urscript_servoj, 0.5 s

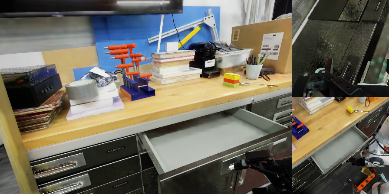R joints -12 15 -5 -167 119 124 -93, 326 46 172, 56 57 -61, 43 43 79, 88. Camera 98 383 576, 91 -23 -34, -27 -96 -8
servoj([-0.2133, 0.2605, -0.0955, -2.9230, 2.0805, 2.1700, -1.6281])
rq_move(0)

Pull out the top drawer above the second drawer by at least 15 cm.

servoj([-0.2124, 0.0996, -0.0985, -2.9887, 1.9464, 2.3100, -1.4685])
